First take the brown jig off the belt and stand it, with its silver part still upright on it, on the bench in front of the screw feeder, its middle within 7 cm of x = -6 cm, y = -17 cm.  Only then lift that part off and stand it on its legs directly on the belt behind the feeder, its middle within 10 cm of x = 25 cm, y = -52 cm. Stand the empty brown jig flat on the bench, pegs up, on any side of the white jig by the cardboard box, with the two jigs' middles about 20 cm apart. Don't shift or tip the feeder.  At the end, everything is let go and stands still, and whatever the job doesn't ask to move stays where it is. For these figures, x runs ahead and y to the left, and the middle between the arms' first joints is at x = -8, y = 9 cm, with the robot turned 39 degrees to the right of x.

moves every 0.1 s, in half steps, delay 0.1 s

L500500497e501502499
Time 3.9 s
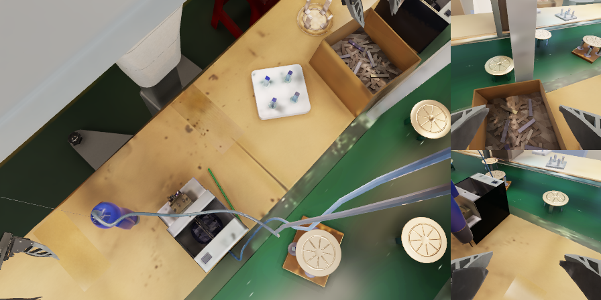C577 R420691227578560484478502402079e357671312 L594691372533558425409498458079e508682458

L498504487497502500500e504504496
L495506473496504501500e510508493
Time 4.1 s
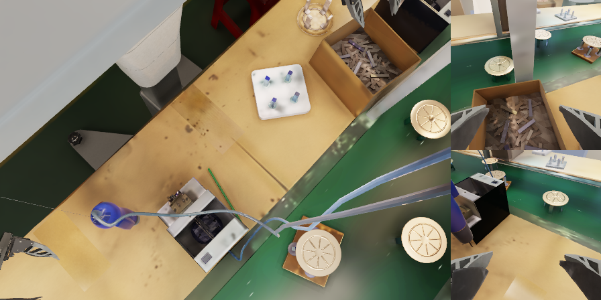C577 R420691227578560484478502402079e357671312 L594691371533557425409498458079e509682457

L494508458494508503500e517512488
L491510444493510502500e522514483
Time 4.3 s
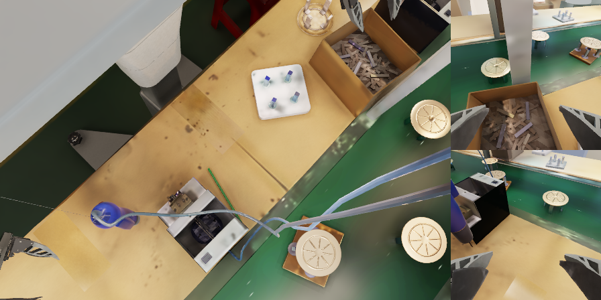C577 R420691227578560484478502402079e357671312 L593692368531556424408497460079e510683457

L488512432490512502500e524518481
L482512421489514503500e528518477
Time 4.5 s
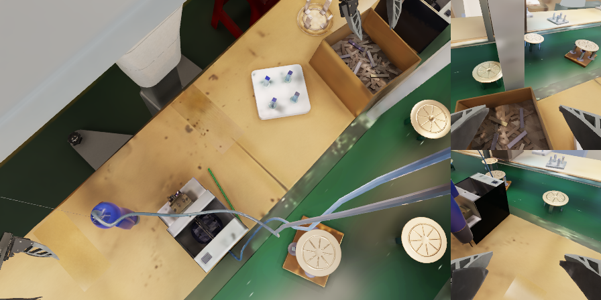C577 R420691227578560484478502402079e357671312 L592693362528554421407495464079e512685455

L479512413489516503500e535518473
L472510406490518502500e538518470
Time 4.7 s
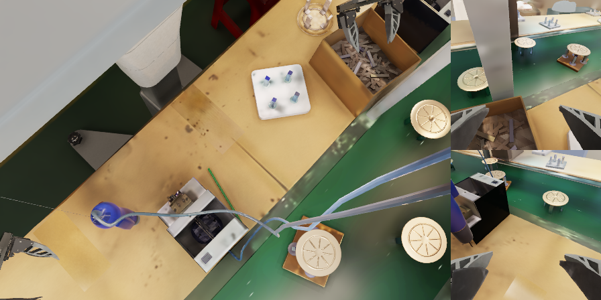C577 R420691227578560484478502402079e357671312 L590694351522551417405493470079e516687452

L466508400490518502500e540518467
L460506395490520502500e543514464
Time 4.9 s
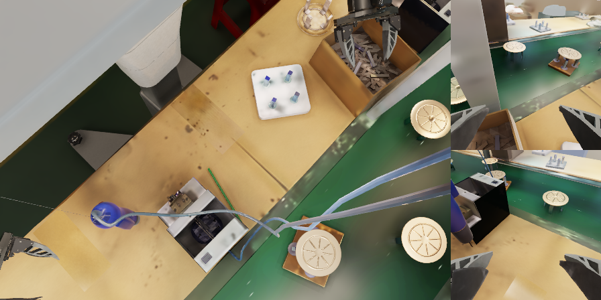C577 R420691227578560484478502402079e357671312 L587695344518549414404492475079e519688449

L456506393492522500500e546512461
L450506396492522500500e546508461
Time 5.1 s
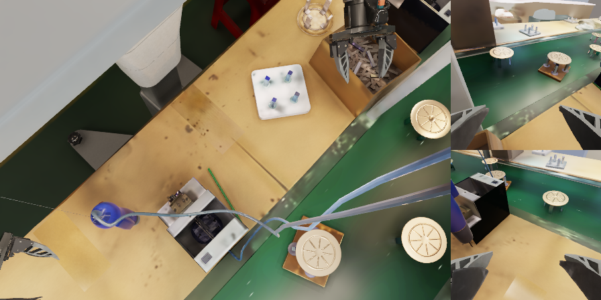C577 R420691227578560484478502402079e357671312 L583696333512546412402491482079e523690446

L445504399494520500500e546504461
L440508403496520499500e547498460
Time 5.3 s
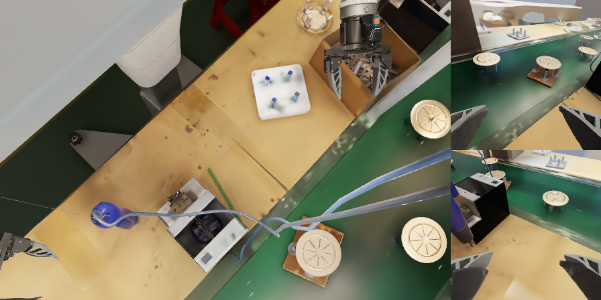C577 R420691227578560484478502402079e357671312 L578696323505543410401490489079e528690442

L439508408497522497500e546494461
L439512416500520497500e546490461
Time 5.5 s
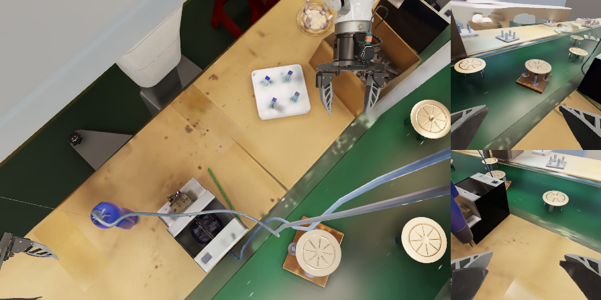C577 R420691227578560484478502402079e357671312 L572697313499542409400491497079e532690438

L441514426500518497500e543488464
L441518435501516496500e540484467
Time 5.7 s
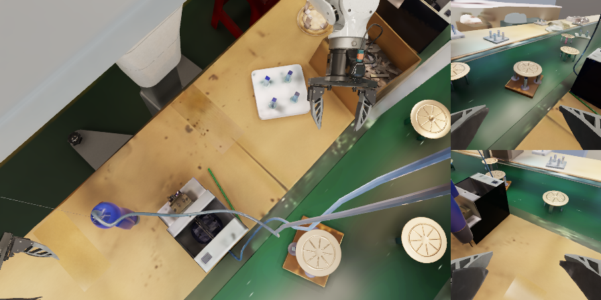C577 R420691227578560484478502402079e357671312 L566698305494542409400492503079e537689434

L447522443504514496500e539482468
L450524451506514494500e536480468
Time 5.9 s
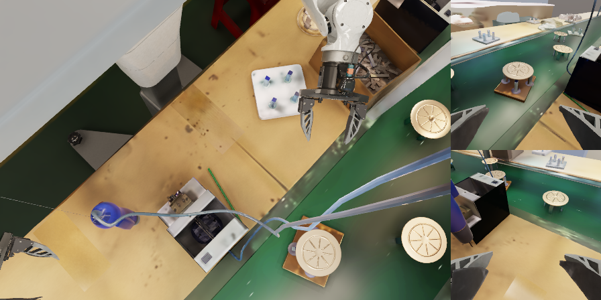C577 R420691227578560484478502402079e357671312 L560700299489542410401493509079e541687431

L458526460506512494500e532478473
L464528468506510494500e531476477
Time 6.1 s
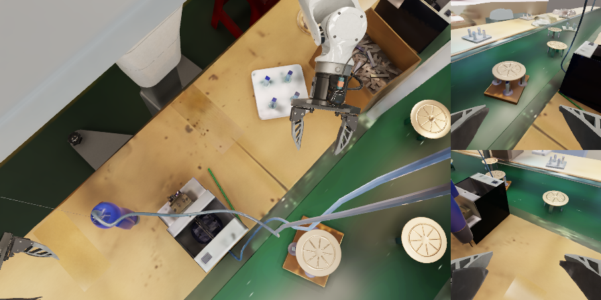C577 R420691227578560484478502402079e357671312 L555702294486544411401495513079e544685428

L471528478506508494500e525478480
L477528483507506496500e522480483
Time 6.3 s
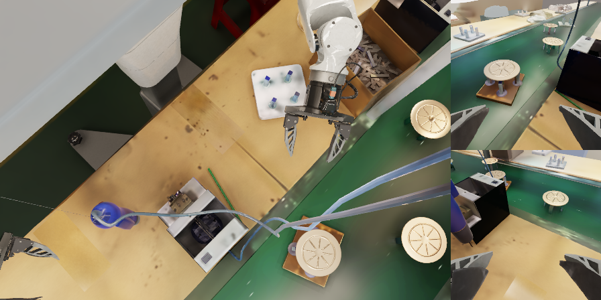C577 R420691227578560484478502402079e357671312 L552705291484546413401497516079e547683426

L483526486507506496500e520480486
L487522490506504494500e517482488
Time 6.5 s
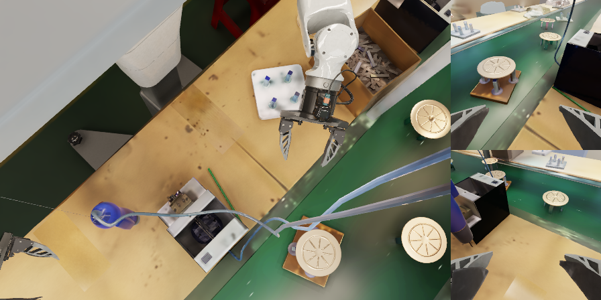C577 R420691227578560484478502402079e357671312 L549708289483549414402498518079e549681424

L491518494504502496500e511486491
L494514497e508490494
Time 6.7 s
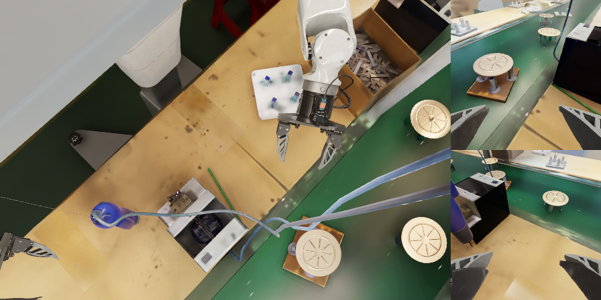C577 R420691227578560484478502402079e357671312 L548710289483550415402499520079e550680423

L497508497e506494497
L501504499e503498497
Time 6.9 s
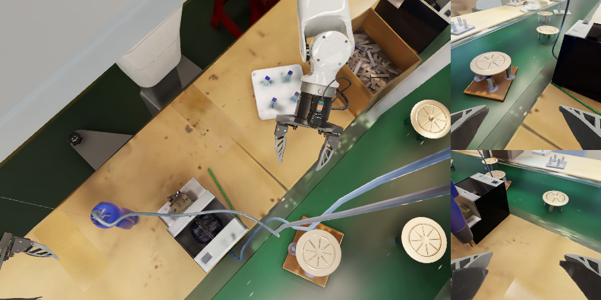C577 R420691227578560484478502402079e357671312 L548711288483551416402500520079e551679422

hold
hold
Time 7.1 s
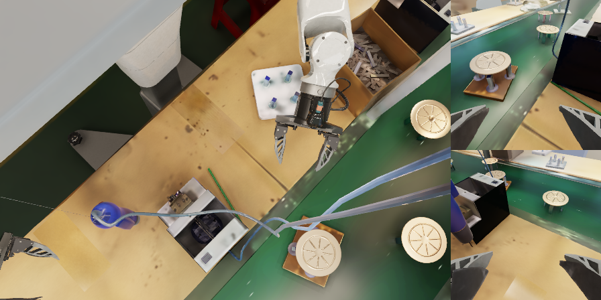C577 R420691227578560484478502402079e357671312 L548711288483551416402500520079e551678422

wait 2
L510510493504498499495
L518518484507498498495
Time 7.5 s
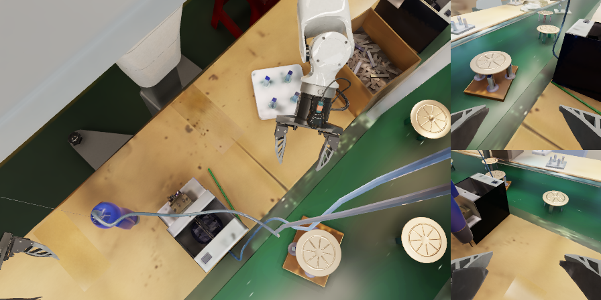C577 R420691227578560484478502402079e357671312 L548712288483552416402500520078e551679422

L533536468510496498484
L545550457514496497487
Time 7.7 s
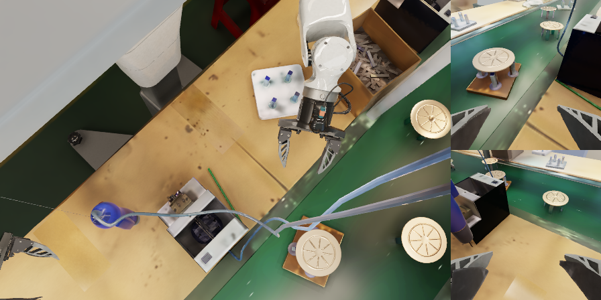C577 R420691227578560484478502402079e357671312 L552715285485555418402500518069e552680417

L556564445517494497476
L563570438520492497482
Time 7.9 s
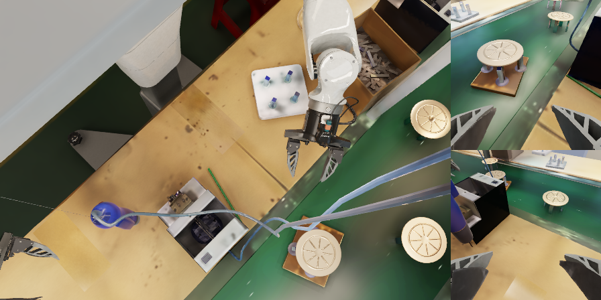C577 R420691227578560484478502402079e357671312 L556720281486558420401500517059e553682412

L550564431516494498482
L533550426511496500490
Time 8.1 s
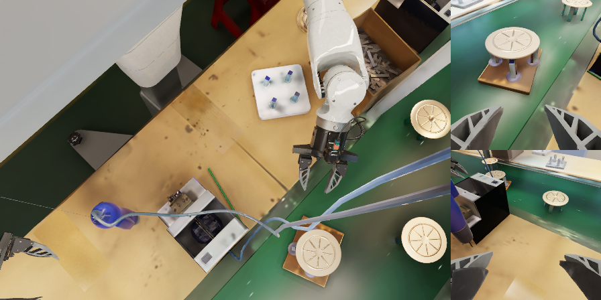C577 R420691227578560484478502402079e357671312 L563728272490564424401500514042e553683400

L511536422507498498495
L500524419
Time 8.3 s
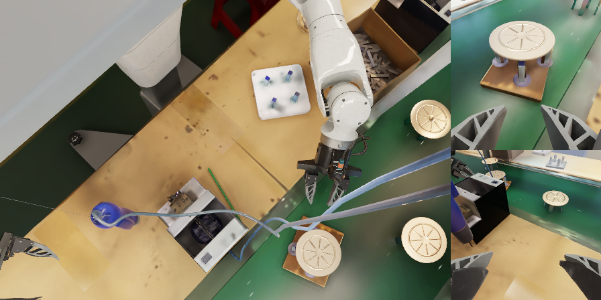C577 R420691227578560484478502402079e357671312 L564732266490566426401500513037e553684392

L493518429
L493516441
